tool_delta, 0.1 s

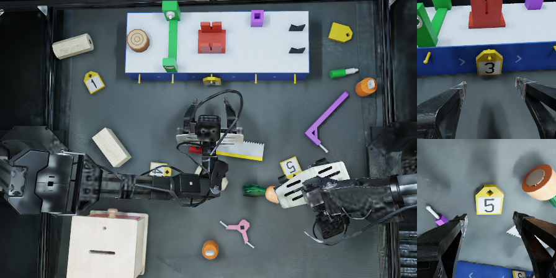R 161 814 -14, -6 99 15, -92 0 -39, 56. L -42 809 157, 1 35 94, 100 -1 -1, 61. Camera 868, -6 99 8, 100 6 0

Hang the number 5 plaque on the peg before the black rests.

R500495531503500501499 L500500500500500500501
